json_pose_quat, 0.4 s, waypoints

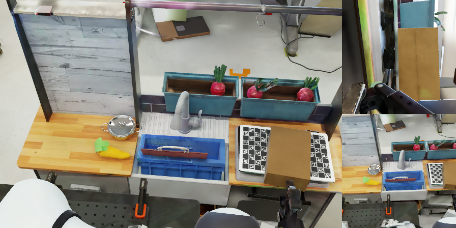R 445 -529 84, 100 5 -4, 4 -1 100, 84. Camera -185 -266 1120, 64 9 -76, 13 -99 0
{"arm": {"position": [0.445, -0.529, 0.084], "rotation": [0.475, 0.499, 0.520, 0.505], "gripper": 0.084}}

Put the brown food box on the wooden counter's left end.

{"arm": {"position": [0.492, -0.533, 0.078], "rotation": [0.477, 0.501, 0.521, 0.500], "gripper": 0.085}}
